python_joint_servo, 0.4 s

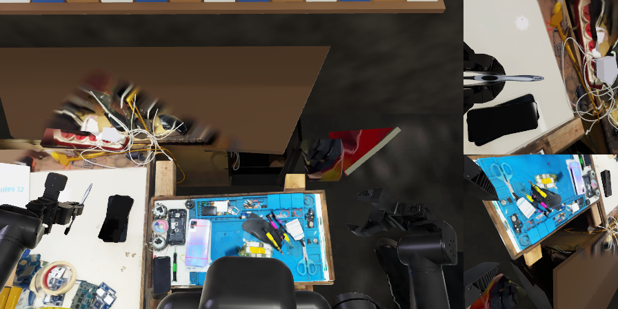R joints 22 -45 -26 -117 -1 27 80, 349 -362 156, 28 58 -77, 90 -43 0, 94. L joints 85 86 66 -98 69 41 -16, 386 532 104, 39 -12 -91, -31 -95 -1, 10. Camera 51 28 1289, 41 -1 -91, -1 -100 1
right.servo_j([0.390, -0.783, -0.450, -2.039, -0.013, 0.477, 1.396])
right.gripper.move(0.094)
left.servo_j([1.475, 1.496, 1.145, -1.715, 1.209, 0.715, -0.272])
left.gripper.move(0.010)

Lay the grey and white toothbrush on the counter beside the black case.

left.servo_j([1.366, 1.449, 1.053, -1.689, 1.194, 0.713, -0.302])
left.gripper.move(0.000)
